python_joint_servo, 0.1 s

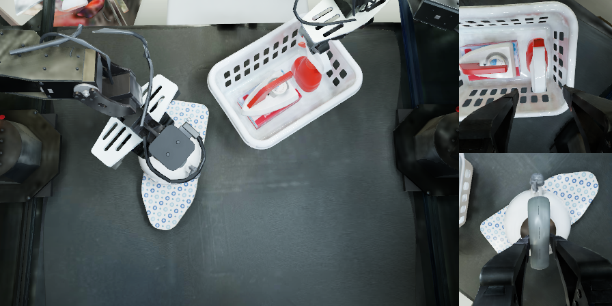R joints 2 -8 18 -11 69 46, 15 -116 187, 17 20 -97, 77 -64 0, 20. L joints -28 -7 15 -5 75 31, -169 180 189, -12 -7 -99, -52 86 0, 51. Camera 146 5 773, -19 0 -98, 1 100 -1
right.servo_j([0.039, -0.142, 0.306, -0.186, 1.205, 0.805])
right.gripper.move(0.020)
left.servo_j([-0.492, -0.124, 0.263, -0.081, 1.314, 0.533])
left.gripper.move(0.051)

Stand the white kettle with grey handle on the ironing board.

right.servo_j([0.067, -0.146, 0.304, -0.191, 1.205, 0.819])
right.gripper.move(0.000)
left.gripper.move(0.053)
